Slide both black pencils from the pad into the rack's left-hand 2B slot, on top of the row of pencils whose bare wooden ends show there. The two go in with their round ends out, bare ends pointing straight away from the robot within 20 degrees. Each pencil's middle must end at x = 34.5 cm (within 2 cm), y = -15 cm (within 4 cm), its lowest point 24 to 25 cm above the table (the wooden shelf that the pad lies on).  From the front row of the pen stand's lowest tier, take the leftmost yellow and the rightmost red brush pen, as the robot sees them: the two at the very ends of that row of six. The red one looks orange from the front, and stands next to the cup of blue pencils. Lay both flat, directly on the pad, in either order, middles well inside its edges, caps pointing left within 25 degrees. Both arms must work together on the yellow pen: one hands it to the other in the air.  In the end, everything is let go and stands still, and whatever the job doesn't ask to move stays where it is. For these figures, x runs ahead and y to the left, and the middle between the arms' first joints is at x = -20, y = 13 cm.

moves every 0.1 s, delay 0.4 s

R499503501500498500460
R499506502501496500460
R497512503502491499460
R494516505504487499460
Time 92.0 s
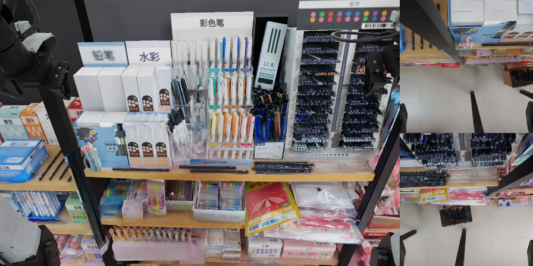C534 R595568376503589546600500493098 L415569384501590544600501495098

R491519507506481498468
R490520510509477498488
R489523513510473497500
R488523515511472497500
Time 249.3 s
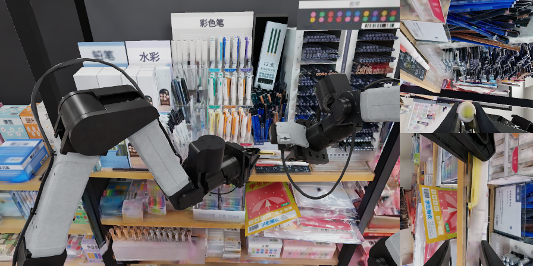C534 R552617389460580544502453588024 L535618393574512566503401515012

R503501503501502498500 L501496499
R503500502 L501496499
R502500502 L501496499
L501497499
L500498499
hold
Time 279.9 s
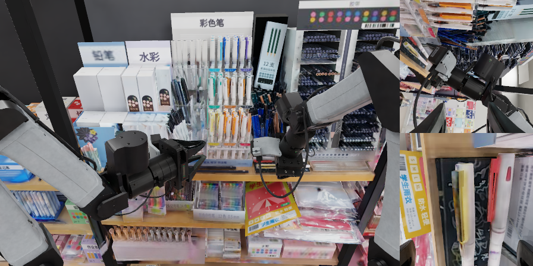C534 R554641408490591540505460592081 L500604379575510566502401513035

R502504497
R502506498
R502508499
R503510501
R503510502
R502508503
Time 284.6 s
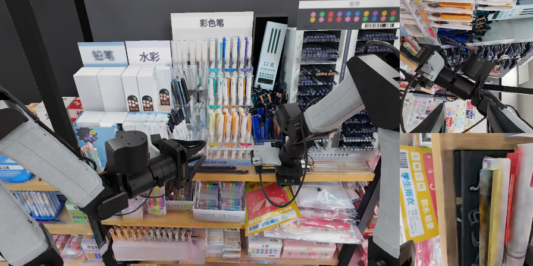C534 R555649407491592539504461592081 L500604379575510566502401513035

R498497502
R498497502
R498497502
R498497502
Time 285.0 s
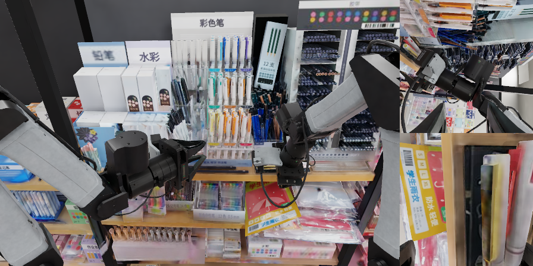C534 R556648405492592538504462593082 L500604379575510566502401513035

R498497502
R498497502
R498497502
R498497502
R498498502
R498498502
R499499502
R499499502
R500499502
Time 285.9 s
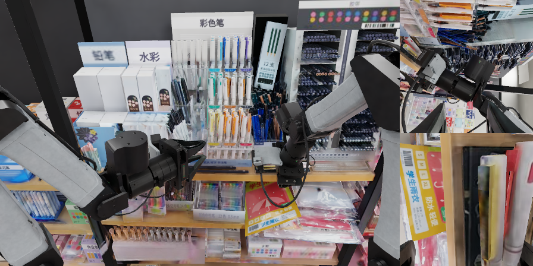C534 R555648405492592538504462592082 L500604379575510566502401513035

R500499502
R500499502
R500499502
R500499502
R500499502
R499499502
R499497503
R500495503
R500491505
R500486507
R500477506
R500472503
R502465493
R504462484
R505461476
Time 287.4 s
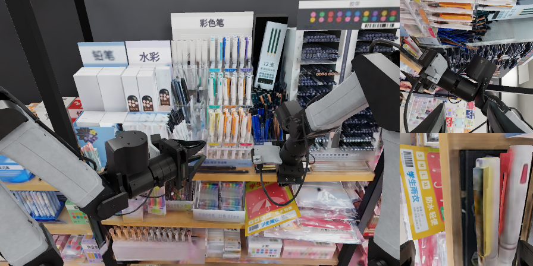C534 R555645406491592538504462592082 L500604379575510566502401513035

R506461472
R505472472496500499500
R504483475495500499500
R503496482494500499500
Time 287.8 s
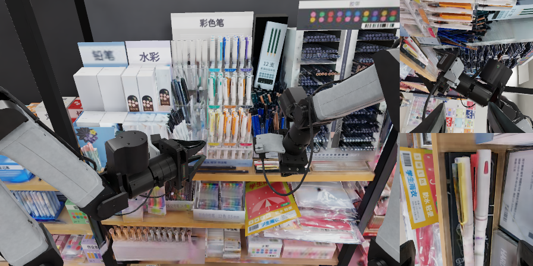C534 R556632404491590542504459591082 L500604379575510566502401513035

R502502489495500499500
R501504494496500499500
R500503497
R500502499
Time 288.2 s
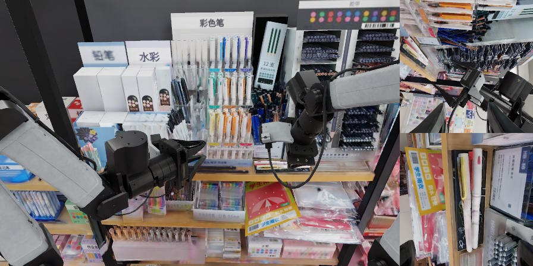C534 R557622397491590542504459591082 L500604379575510566502401513035

hold
hold
hold
hold
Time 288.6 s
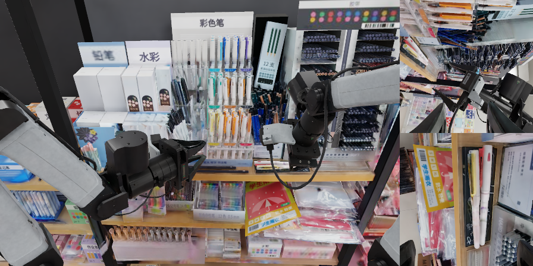C534 R557623396491592539504461592082 L500604379575510566502401513035

hold
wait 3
R499502501
R499502500
hold
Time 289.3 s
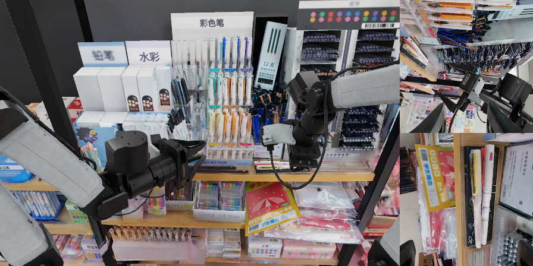C534 R557623396491592539504461592082 L500604379575510566502401513035

hold
hold
hold
hold
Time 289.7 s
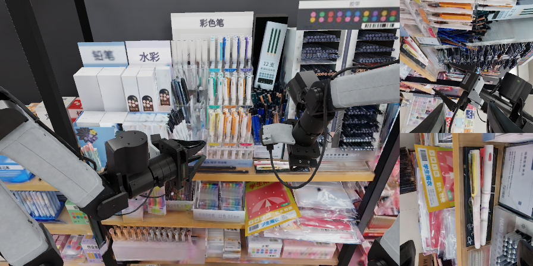C534 R557623396491592539504462592082 L500604379575510566502401513035

hold
hold
hold
hold
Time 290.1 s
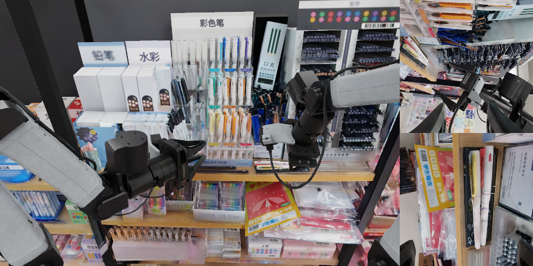C534 R557623396491592538504462592082 L500604379575510566502401513035

hold
hold
hold
hold
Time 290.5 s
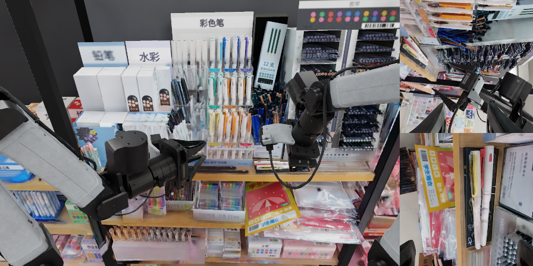C534 R557623396491592538504462592082 L500604379575510566502401513035

done
